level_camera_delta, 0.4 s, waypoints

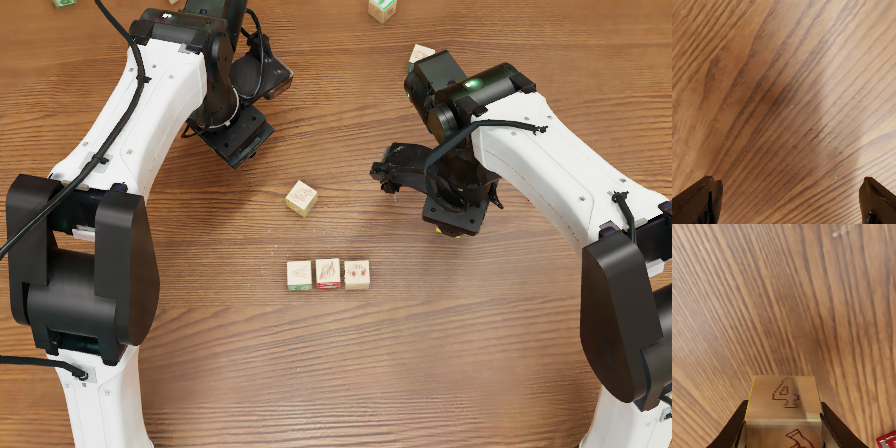R 142 822 298, 3 100 -7, 34 5 94, 30. L -131 813 404, 5 99 12, 72 4 -69, 62. Camera 890, 0 94 33, 100 0 0

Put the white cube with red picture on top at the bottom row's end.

R447491451506467503488 L453488560507467491501
